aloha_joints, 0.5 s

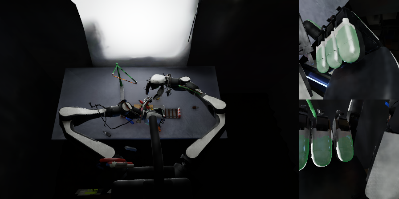R joints -26 -77 92 -77 45 42, 433 -14 163, -71 59 -39, -62 -78 -4, 42, tips 29 100 70, 34 35 78, 15 70 -3, 30 67 -19, 44 66 -31. L joints 21 -65 40 107 -33 34, 303 -52 162, 58 -35 -74, -52 -85 -1, 16, tips 8 -95 84, 7 -52 87, 16 -80 19, 36 -79 13, 54 -79 7. Camera -132 25 1203, 46 -3 -89, -1 -100 2
[0.368, -1.141, 0.702, 1.872, -0.576, 0.600, 0.17, 0.008, -0.095, 0.084, 0.007, -0.052, 0.087, 0.016, -0.080, 0.019, 0.036, -0.079, 0.013, 0.054, -0.079, 0.007, -0.453, -1.345, 1.607, -1.337, 0.792, 0.731, 0.43, 0.029, 0.100, 0.070, 0.034, 0.035, 0.078, 0.015, 0.070, -0.003, 0.030, 0.067, -0.019, 0.044, 0.066, -0.031]

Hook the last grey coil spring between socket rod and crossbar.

[0.340, -0.919, 1.017, 1.845, -1.124, 0.592, 0.00, 0.008, -0.095, 0.084, 0.007, -0.052, 0.087, 0.016, -0.080, 0.019, 0.036, -0.079, 0.013, 0.054, -0.079, 0.007, -0.452, -1.342, 1.598, -1.339, 0.782, 0.732, 0.40, 0.029, 0.100, 0.070, 0.034, 0.034, 0.078, 0.015, 0.070, -0.003, 0.030, 0.067, -0.019, 0.044, 0.066, -0.031]
